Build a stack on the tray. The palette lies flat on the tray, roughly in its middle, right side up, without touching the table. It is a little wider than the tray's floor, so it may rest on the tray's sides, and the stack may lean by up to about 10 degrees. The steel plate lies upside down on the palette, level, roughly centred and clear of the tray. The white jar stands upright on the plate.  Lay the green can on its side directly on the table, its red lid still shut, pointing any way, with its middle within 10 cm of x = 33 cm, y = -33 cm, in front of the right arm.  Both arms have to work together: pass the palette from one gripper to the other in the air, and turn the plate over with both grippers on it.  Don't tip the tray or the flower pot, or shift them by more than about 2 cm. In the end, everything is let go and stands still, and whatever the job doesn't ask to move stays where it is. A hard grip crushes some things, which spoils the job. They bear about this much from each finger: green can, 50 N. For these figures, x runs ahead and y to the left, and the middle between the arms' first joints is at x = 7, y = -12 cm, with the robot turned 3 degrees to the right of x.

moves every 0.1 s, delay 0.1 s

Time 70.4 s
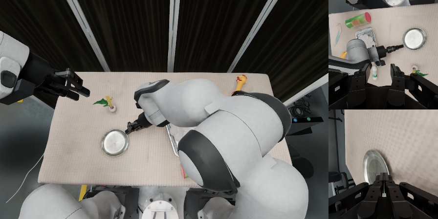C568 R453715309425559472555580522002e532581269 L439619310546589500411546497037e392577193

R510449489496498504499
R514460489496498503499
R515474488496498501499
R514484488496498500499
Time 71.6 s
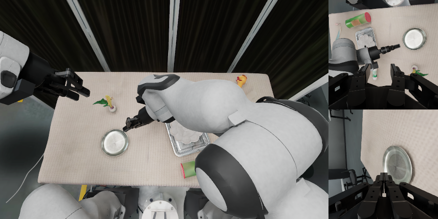C568 R455699307422554469551584519002e538573261 L439619310546589500411546497037e392577193

hold
R499502500
R499502501
R498502501
R498502501
R498502501
R498502501
R498502501
R498502501
R499512500501500499514
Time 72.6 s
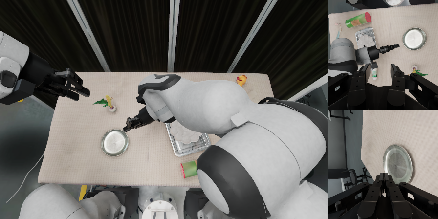C568 R456699306422554468551584519002e538573260 L439619310546589500411546497037e392577193

R500521499502500497505
R501530498503500496510
R501536499504500495506
R501537500504500494510
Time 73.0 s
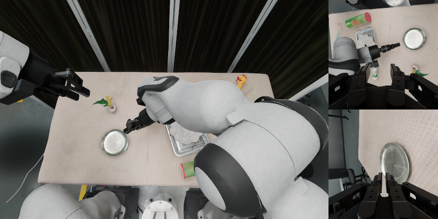C568 R457704305424557468553582519012e537574262 L439619310546589500411546497037e392577193

R500537501504501495506
R498527504504501496500
R497517506504501498500
R496509508504502500500
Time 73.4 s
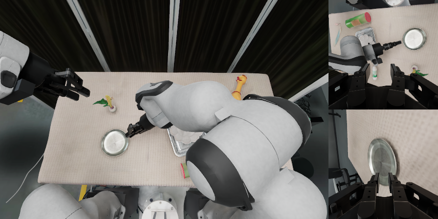C568 R458712303427560467557580520018e535577264 L439619310546589500411546497037e392577193

R496504509504502500500
R496503509504502501500
R496503508503502501500
R496503506
